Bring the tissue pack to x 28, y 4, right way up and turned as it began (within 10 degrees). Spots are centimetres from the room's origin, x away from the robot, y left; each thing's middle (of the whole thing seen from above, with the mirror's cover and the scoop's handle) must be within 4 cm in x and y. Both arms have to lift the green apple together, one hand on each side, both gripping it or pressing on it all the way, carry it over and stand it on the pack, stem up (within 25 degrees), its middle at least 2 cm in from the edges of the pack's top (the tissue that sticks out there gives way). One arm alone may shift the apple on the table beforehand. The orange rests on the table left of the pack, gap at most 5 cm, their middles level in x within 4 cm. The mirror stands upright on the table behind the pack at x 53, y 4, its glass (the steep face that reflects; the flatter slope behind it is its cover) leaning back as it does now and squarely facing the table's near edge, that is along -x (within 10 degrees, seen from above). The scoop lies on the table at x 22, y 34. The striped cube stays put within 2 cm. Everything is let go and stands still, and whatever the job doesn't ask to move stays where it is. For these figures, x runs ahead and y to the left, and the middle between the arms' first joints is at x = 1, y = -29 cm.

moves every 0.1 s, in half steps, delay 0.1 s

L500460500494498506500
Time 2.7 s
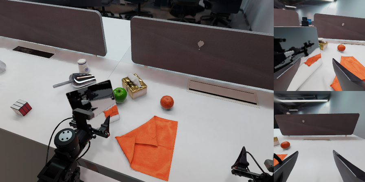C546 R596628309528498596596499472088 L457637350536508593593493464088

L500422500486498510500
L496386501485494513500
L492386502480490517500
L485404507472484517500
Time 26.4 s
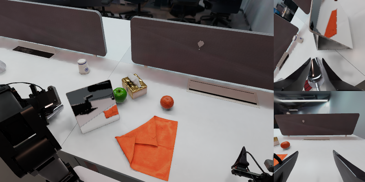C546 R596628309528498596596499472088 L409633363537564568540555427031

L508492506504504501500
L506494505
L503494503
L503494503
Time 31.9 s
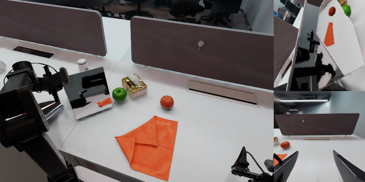C546 R596628309528498596596499472088 L410633393539562568537557427003

L466502554
L478502532
L480506525
L480506529
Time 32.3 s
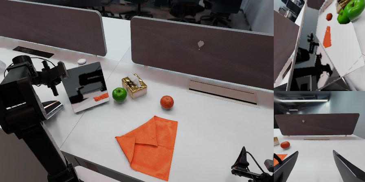C546 R596628309528498596596499472088 L405633402539561568538557427003

L476506532
L483504520
L487510512
L488516510
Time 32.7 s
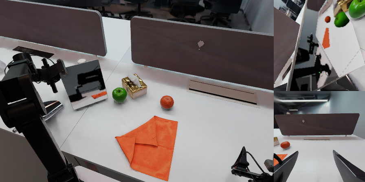C546 R596628309528498596596499472088 L402634407539561568538557427003

L488516510
L489512512
L487510512
L489512512
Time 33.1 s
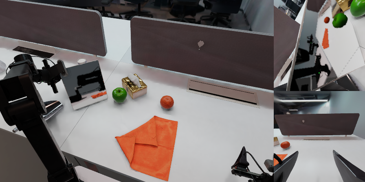C546 R596628309528498596596499472088 L401636409540561568538556427003

L488516510
L489512505497496503498
L492510500495496504498
L491510497495496504498
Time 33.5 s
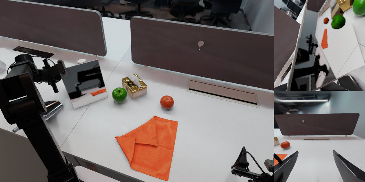C546 R596628309528498596596499472088 L401637410540560569538557427003

L491510497495496504498
L491510497495496504498
L491510497495496504498
L491510497495496504498
L491510497495496504498
L493510498495496506498
L493510498495496506498
L491510499495496504498
L493508498497496503498
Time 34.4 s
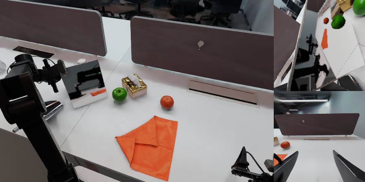C546 R596628309528498596596499472088 L401637410540561569538557427003

L495508497
L495508497
L497506497
L497504497
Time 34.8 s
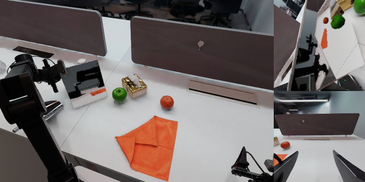C546 R596628309528498596596499472088 L400637410539561569538557427003

L498504499
L499504498
hold
hold
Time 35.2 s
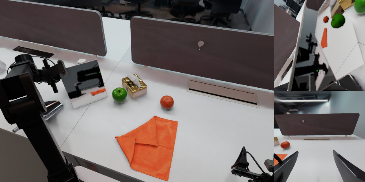C546 R596628309528498596596499472088 L400638410538562569539557427003

hold
hold
L502500499500502500528
L502500499498502501528
L505494503502504499519
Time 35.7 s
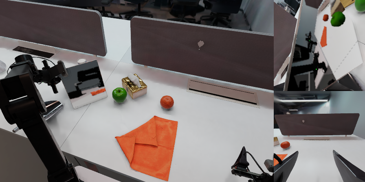C546 R596628309528498596596499472088 L400639410537564568539555426019

L504492505506504500500
L504494505506504498500
L504494505
L503496503
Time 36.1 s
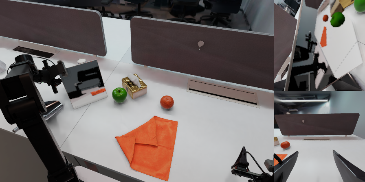C546 R596628309528498596596499472088 L400638410538563568538556427030

L477498486
L451498469502498499500
L460496445503488497500
L490492434506480494500
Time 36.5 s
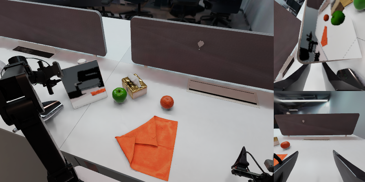C546 R596628309528498596596499472088 L394638406537562569540557428030

L516478435512476492500
L522470441516474491500
L524476442514472490500
L531480443512470490500
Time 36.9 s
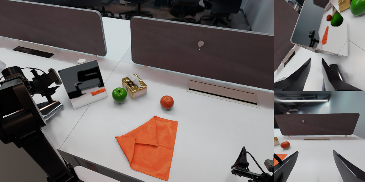C546 R596628309528498596596499472088 L399635391528555579554559440030

L539486450506472492540
L546490459502474493540
L554500473494480494540
L558506484488484493524
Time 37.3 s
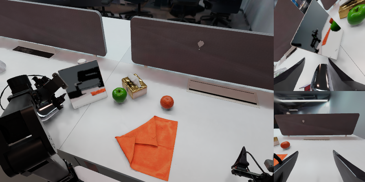C546 R596628309528498596596499472088 L408633383520552583563558449070

L562516498480490496511
L564522504476494497500
L562524510474496497500
L561522515474496497500
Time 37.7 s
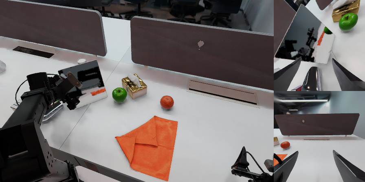C546 R596628309528498596596499472088 L422635383519561577565550444087

L561524515474494497500
L558524514474492496500
L559524515473490494500
L560524517473488494500
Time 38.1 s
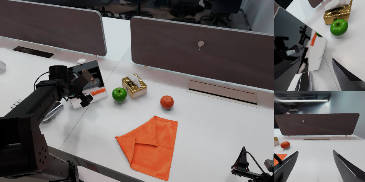C546 R596628309528498596596499472088 L437639387522573565567538436087

L561524515472484492500
L559522515472482492500
L559522515472480490500
L559524515472480490500
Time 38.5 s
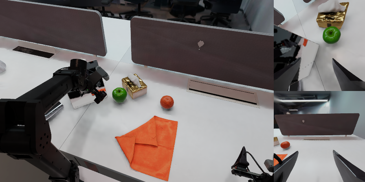C546 R596628309528498596596499472088 L450643390522582553573522435087

L555522515472480490500
L545518511477482492500
L536516508482484495500
L518510503489490497500
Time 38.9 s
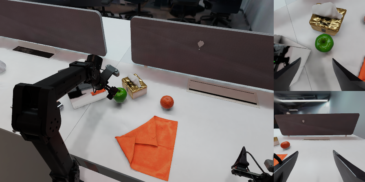C546 R596628309528498596596499472088 L460646393524587543578509439087

L511508503489490499500
L514506506491492499500
L516508505491492499500
L513508502491494499500
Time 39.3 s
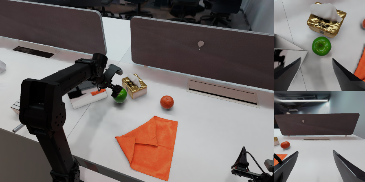C546 R596628309528498596596499472088 L464647395524589538581503442087

L509506503492494500500
L511506501494494500500
L511506501494494500500
L509506503494494500500
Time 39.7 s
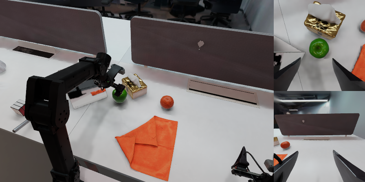C546 R596628309528498596596499472088 L467648395525590535583499444087

L504506501496496499500
hold
hold
hold
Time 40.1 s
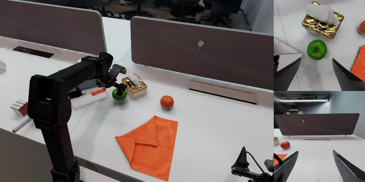C546 R596628309528498596596499472088 L468648396525590534583498444087

hold
L498502499
hold
hold
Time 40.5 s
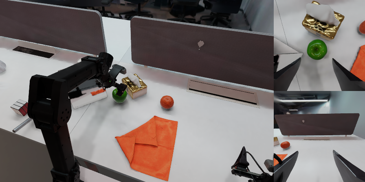C546 R596628309528498596596499472088 L468648395525591534583498445087

hold
hold
hold
L504520507
L508538514
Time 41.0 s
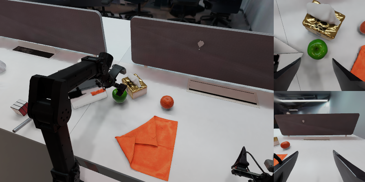C546 R596628309528498596596499472088 L468649396524591534584498445087

L508532512
L508524514
L509522516
L507528515
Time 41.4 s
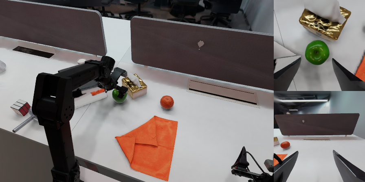C546 R596628309528498596596499472088 L469656398524591533584498445087

L505518511
L505512511
L505512511
L505514509
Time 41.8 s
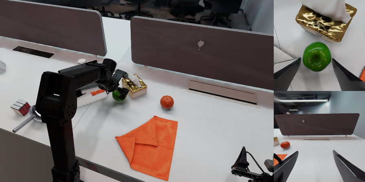C546 R596628309528498596596499472088 L470659399524591533584498445087

L504512507
L505510509
L505512509
L502508508
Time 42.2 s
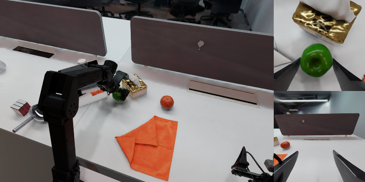C546 R596628309528498596596499472088 L471662400524591533584498445087

L502502506502500499480
L501500504502500499480
L501500504502500499487
L501498504502500499487
